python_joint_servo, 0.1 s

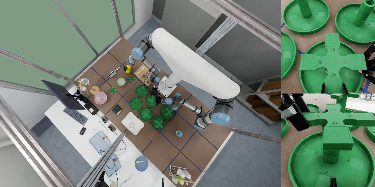R joints -4 -69 93 -42 45 51, 264 -50 20, 65 37 -66, 49 -87 0, 0. L joints -15 -118 -109 -109 -93 -21, 303 32 117, 18 -34 -92, -87 -49 1, 33. Camera 554 -51 1503, -13 -12 -98, -67 74 0
right.servo_j([-0.068, -1.200, 1.620, -0.736, 0.785, 0.892])
right.gripper.move(0.000)
left.servo_j([-0.267, -2.067, -1.900, -1.906, -1.615, -0.372])
left.gripper.move(0.033)

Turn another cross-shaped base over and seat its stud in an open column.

right.servo_j([-0.069, -1.203, 1.619, -0.739, 0.786, 0.892])
left.servo_j([-0.266, -2.066, -1.899, -1.910, -1.614, -0.372])
left.gripper.move(0.000)
